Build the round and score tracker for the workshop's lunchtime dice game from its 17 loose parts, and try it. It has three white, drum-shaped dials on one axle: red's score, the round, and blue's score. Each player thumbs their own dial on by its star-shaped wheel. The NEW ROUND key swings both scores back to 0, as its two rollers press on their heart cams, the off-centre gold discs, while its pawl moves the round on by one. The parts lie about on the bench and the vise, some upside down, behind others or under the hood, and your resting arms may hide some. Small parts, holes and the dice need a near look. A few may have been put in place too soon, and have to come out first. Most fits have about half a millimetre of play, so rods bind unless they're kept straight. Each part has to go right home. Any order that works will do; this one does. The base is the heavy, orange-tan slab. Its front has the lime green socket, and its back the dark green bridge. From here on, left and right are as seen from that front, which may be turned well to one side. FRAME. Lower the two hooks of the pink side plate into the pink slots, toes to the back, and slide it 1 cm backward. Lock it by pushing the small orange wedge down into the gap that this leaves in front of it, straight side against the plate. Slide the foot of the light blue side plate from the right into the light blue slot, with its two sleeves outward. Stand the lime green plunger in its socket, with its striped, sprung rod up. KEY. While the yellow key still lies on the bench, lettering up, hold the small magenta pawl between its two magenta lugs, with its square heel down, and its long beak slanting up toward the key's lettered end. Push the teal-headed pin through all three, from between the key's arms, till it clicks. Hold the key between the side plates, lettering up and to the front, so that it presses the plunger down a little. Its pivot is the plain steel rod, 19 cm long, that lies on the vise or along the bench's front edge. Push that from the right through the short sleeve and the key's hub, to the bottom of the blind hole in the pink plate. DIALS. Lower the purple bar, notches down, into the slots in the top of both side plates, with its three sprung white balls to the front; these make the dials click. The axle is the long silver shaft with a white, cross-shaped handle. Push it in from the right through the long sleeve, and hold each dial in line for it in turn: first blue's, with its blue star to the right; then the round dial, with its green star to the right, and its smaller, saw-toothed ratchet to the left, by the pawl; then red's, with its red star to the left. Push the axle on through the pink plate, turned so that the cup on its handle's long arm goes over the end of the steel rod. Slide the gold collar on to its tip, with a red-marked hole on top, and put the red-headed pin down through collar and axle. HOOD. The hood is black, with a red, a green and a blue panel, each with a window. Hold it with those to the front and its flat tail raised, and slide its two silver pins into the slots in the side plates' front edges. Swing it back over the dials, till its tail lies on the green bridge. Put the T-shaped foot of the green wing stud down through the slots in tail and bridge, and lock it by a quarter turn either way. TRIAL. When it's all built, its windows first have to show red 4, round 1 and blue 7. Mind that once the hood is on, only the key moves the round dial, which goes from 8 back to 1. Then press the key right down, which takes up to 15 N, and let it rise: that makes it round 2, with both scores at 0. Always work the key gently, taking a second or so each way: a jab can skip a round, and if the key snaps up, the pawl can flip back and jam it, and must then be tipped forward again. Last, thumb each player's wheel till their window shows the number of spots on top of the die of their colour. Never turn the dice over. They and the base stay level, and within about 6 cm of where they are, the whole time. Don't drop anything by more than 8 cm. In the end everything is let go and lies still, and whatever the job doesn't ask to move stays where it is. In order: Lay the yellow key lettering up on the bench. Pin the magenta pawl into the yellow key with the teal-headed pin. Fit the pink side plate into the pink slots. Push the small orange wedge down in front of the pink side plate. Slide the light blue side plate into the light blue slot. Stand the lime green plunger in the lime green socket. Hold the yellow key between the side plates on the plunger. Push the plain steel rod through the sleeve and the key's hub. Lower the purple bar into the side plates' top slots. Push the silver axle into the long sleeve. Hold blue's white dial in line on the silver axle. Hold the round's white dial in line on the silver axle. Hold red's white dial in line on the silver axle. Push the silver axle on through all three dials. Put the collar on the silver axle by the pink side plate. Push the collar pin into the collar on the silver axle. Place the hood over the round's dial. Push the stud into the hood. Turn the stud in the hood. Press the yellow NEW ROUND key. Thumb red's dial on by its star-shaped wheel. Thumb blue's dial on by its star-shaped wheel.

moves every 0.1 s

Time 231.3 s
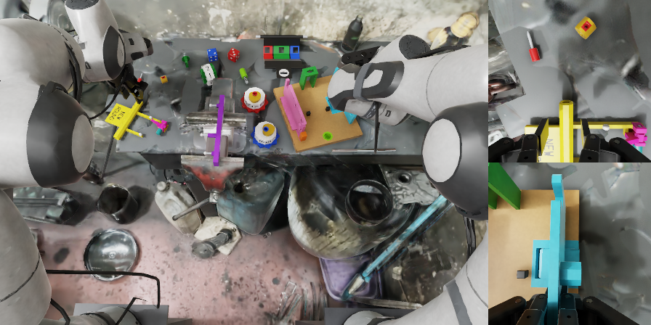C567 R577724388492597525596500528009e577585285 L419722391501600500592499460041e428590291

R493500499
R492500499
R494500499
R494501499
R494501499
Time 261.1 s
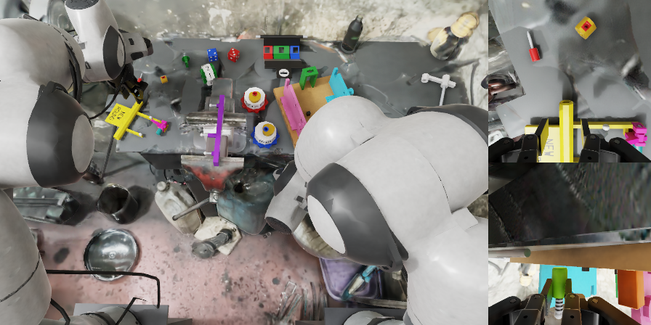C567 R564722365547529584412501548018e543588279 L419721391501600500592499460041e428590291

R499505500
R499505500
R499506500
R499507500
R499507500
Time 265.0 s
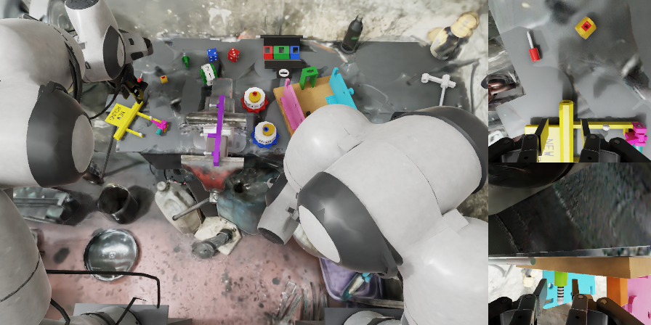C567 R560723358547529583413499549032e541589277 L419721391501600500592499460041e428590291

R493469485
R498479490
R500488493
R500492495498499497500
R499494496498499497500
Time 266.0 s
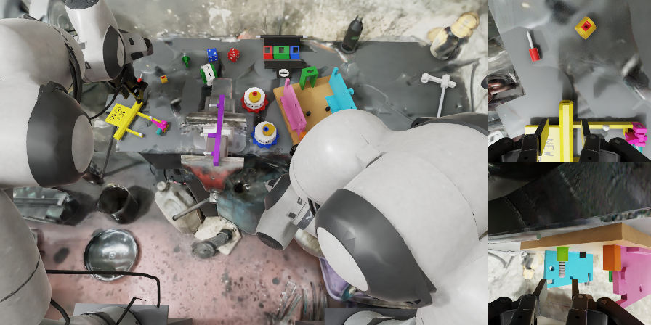C567 R558716355547528584412501548032e543582271 L419721391501600500592499460041e428590291

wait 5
R499502501
R499502501
R499502501
R499502501
R499502501
R499502501
hold
hold
hold
L500505500
L500509500
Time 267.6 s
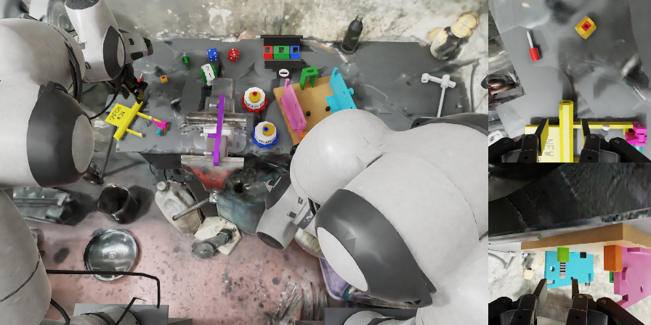C567 R558716355547529584412501548032e543582271 L419722391501600500592499460041e428590291

L500514500
L500518500
L501519501
L501519503
L502514504
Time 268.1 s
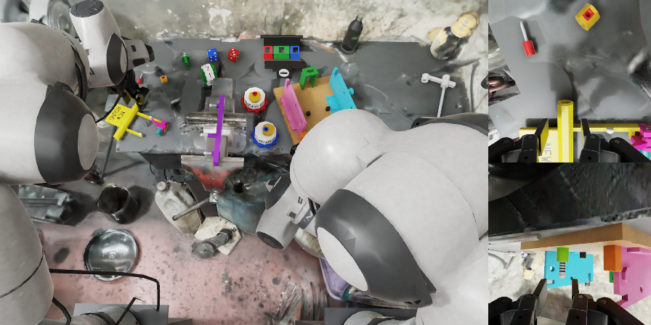C567 R558716355547529584412501548032e543582271 L418727390501600498592499460041e428592293

L502512505
L503511505
L503510505
L504510505
L504511505
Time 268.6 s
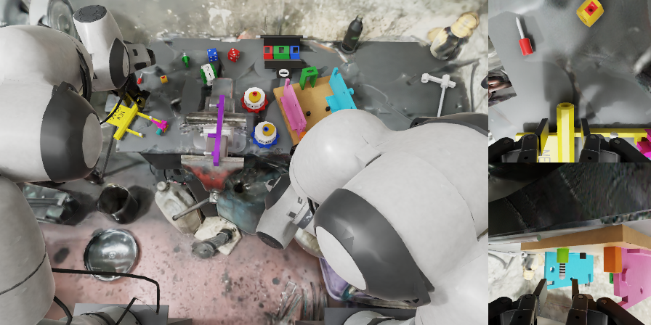C567 R558717355547529584412501548032e543583271 L418730390500600498592499460041e428594294

L504511505
L504509505
L503506505
L503504505
L503502505
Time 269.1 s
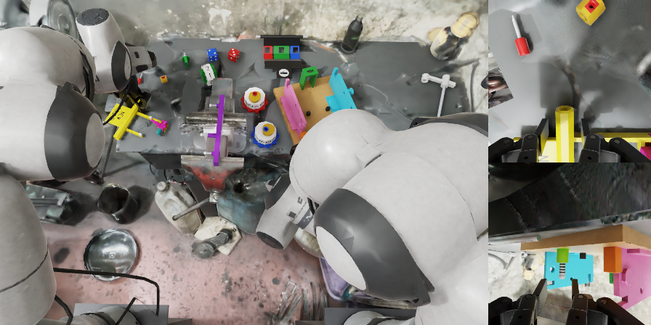C567 R558717355547529584412501548032e543583271 L418732390500600498592499460041e429595295

L503502504
L503502504
L503502503
L502502502
hold
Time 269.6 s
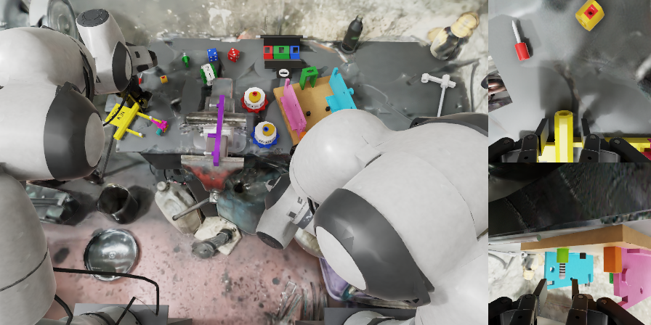C567 R558717355547529584412501548032e543583271 L419733391501600500592499460041e428595296

hold
hold
hold
hold
hold
L500499499500501500460
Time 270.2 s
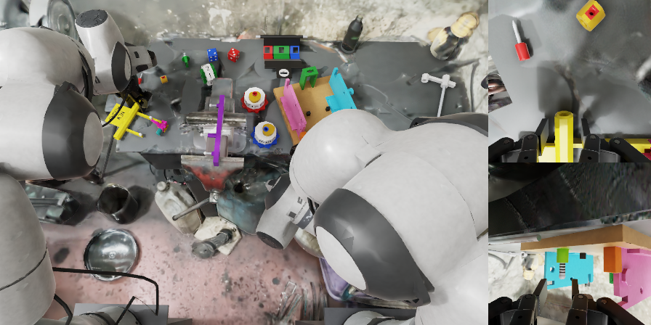C567 R558717355547529584412501548032e543583271 L419733391501600500592499460040e428595296

L500499499500501500460
L500499499500500500462
L500499499500500500472
L500499499500500500480
L500499499500500500480
L500499499500500500480
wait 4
L500495499
L500491500
L500481500
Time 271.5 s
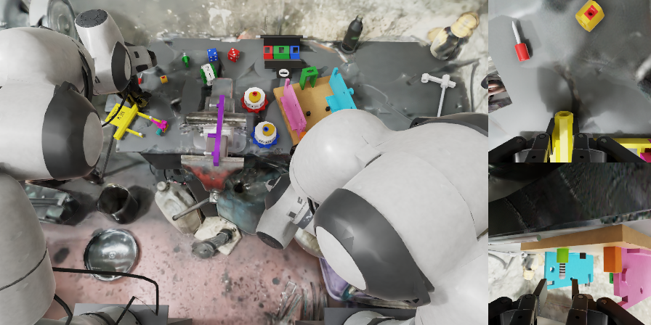C567 R558717355547529584412501548032e543583271 L419733391501600500592499460021e428595295

L500471499
L500463498
L500458495
L499468491497500501490
L497479489496500501490
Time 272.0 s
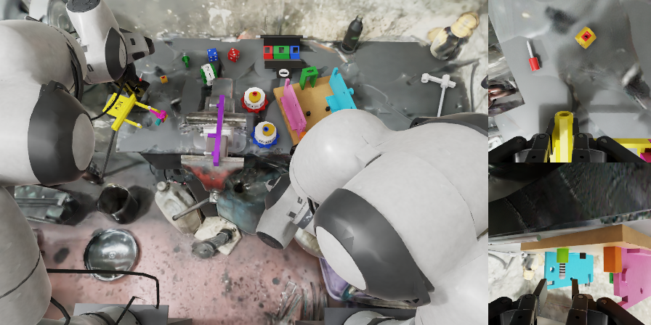C567 R558717355547529584412501548032e543583271 L420722394503600503592498460021e427591292

L496490488496500502490
L495496488496500502490
L495497489496500502490
L495497490496500502490
L496496492497500502490
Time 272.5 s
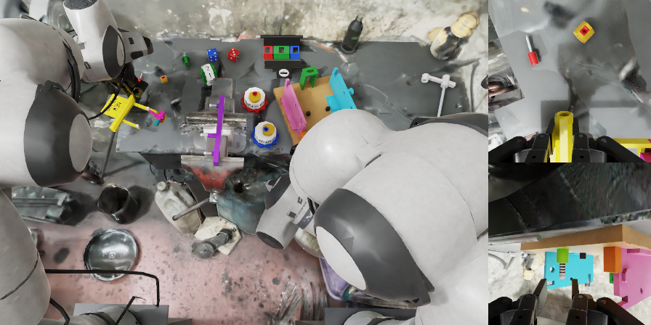C567 R558717355547529584412501548032e543583271 L419721392503600500592497460021e427590291

L497495495
L499496497
L500498499
L501500499
hold
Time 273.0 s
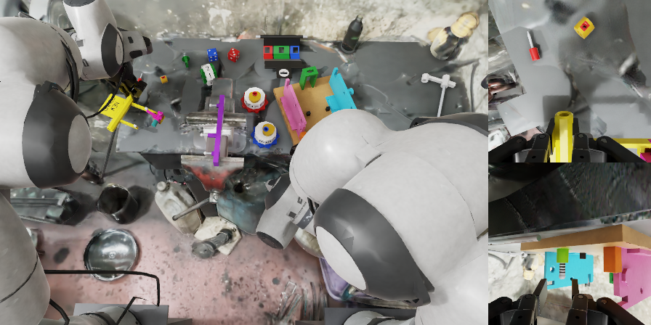C567 R558717355547529584412501548032e543582271 L419720391502600499591498460021e427589291

hold
hold
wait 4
R504494500497504505500
R508490499494508510500
R513486499491511515500
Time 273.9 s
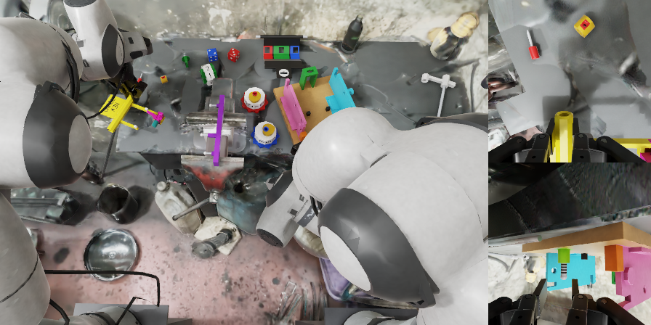C567 R559716355548532582414498551032e545581270 L419720391501600499592498460021e428589291

R516481499489514518500
R517480499487514518500
R517480497486514518500
R516483496486514519500
R516486495486514519500
